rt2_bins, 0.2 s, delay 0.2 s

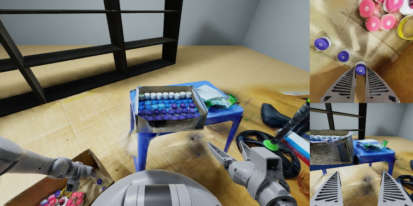R 334 -275 535, 93 -4 -37, -2 -100 4, 118. L 430 416 61, 33 -6 -94, 17 98 -1, 28. Base. Camera 42 22 970, 79 -3 -61, -2 -100 2

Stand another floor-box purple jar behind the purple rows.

0 128 128 128 128 128 128 3 125 128 148 129 129 129 255 128 128 128
